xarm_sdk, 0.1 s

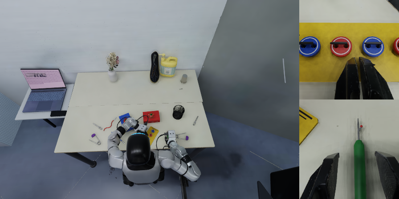R 205 -197 37, 70 11 -71, 7 -99 -9, 37. L 234 -30 18, -42 -65 -64, -84 54 1, 4. Camera -195 -49 1213, 54 -1 -84, -5 -100 -1
right.set_servo_cartesian([204.8, -196.7, 36.7, -172.9, -44.7, -1.1])
right.set_gripper_position(385)
left.set_servo_cartesian([233.9, -30.4, 17.5, 179.0, -50.4, -121.7])
left.set_gripper_position(39)

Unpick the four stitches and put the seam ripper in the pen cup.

right.set_servo_cartesian([207.6, -198.0, 23.5, -173.1, -44.1, -0.6])
right.set_gripper_position(368)
left.set_servo_cartesian([233.2, -29.0, 9.8, 178.4, -50.0, -121.6])
left.set_gripper_position(24)
